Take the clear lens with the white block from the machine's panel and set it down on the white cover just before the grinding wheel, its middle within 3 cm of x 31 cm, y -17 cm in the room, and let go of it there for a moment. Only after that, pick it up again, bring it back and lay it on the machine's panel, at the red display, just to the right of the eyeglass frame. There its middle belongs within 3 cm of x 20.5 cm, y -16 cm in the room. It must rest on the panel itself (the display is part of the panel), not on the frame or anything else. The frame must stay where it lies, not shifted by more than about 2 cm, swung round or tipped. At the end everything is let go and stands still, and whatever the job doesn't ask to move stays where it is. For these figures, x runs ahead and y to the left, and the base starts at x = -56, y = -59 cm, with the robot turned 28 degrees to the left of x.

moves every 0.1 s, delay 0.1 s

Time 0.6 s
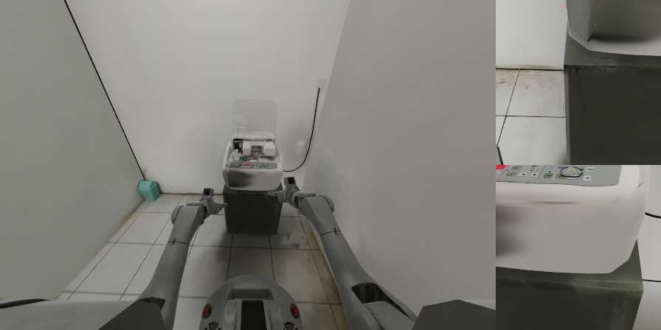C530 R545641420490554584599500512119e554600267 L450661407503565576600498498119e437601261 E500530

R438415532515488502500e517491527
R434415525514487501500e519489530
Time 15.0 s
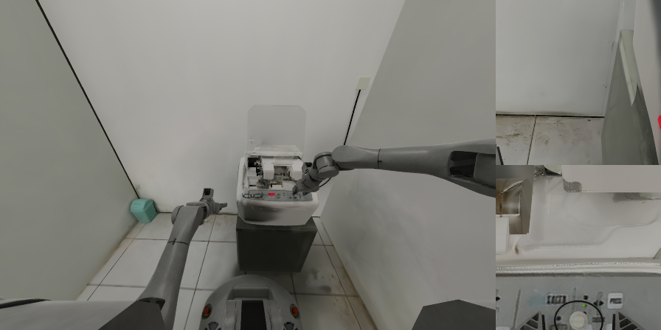C531 R573642402503586550600500495049e615542293 L451665403503565576600498498119e437605258 E500530

R500504505
R500505503
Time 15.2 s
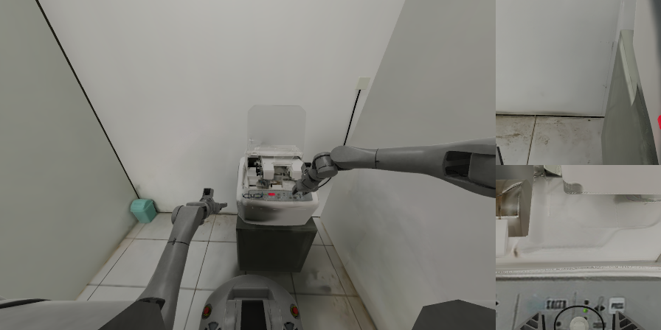C531 R573643403503586550600500495049e615543294 L451665403503565576600498498119e437605258 E500530

R500505502
R501504502
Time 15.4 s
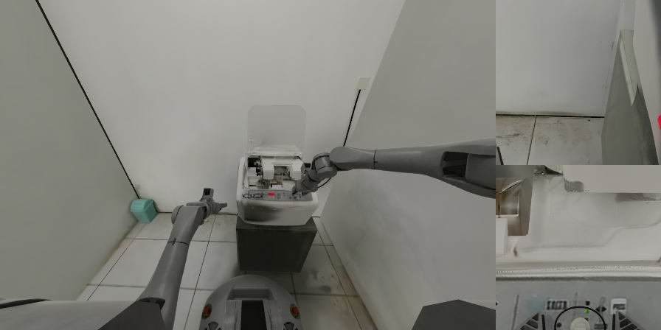C531 R573644403503586550600500496049e614543294 L451665403503565576600498498119e437605258 E500530

R501504503
R501504503
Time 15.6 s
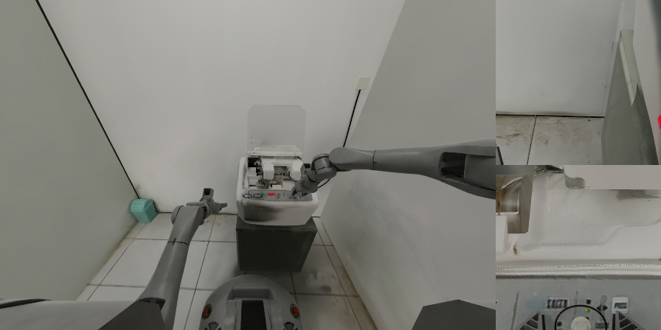C531 R573645403503587550600499496049e614543295 L451665403503565576600498498119e437605258 E500530

R501502502
R501500502
